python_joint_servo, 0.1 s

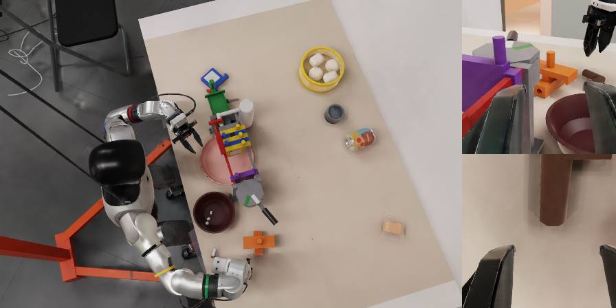R joints -60 -77 42 40 -31 -77 66, 274 -325 72, 15 -8 -98, 45 89 0, 39. L joints 7 40 19 -40 -51 21 -51, 214 83 193, 40 -92 5, -92 -40 0, 27. Camera 224 -340 1413, 7 29 -95, 97 -24 0
right.servo_j([-1.055, -1.338, 0.731, 0.692, -0.544, -1.349, 1.153])
right.gripper.move(0.039)
left.servo_j([0.127, 0.700, 0.324, -0.691, -0.889, 0.372, -0.891])
left.gripper.move(0.027)

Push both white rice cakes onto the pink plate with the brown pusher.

right.servo_j([-1.007, -1.313, 0.713, 0.691, -0.620, -1.318, 1.082])
right.gripper.move(0.040)
left.gripper.move(0.026)
